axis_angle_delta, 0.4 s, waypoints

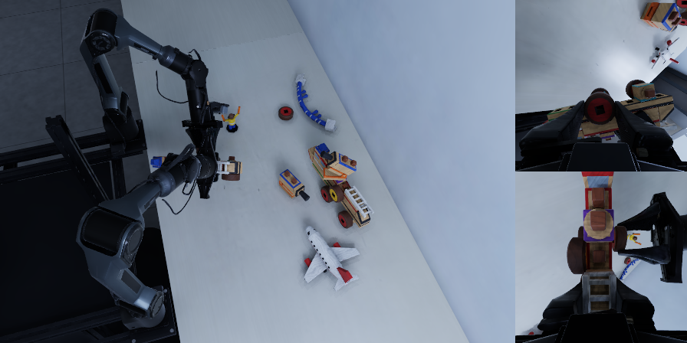R 242 13 163, 40 48 -78, 27 76 60, 31. L 231 107 135, -6 -66 -75, 56 -64 52, 51. Camera 180 -662 1129, 15 54 -83, 97 -26 0

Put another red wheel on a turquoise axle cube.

right position: 0.7 1.4 2.3; rotation: 0.94 -0.26 -0.22 6.1; gripper: 1.8
left position: -1.3 -0.8 -0.6; rotation: -0.11 0.76 -0.64 2.6; gripper: 4.0
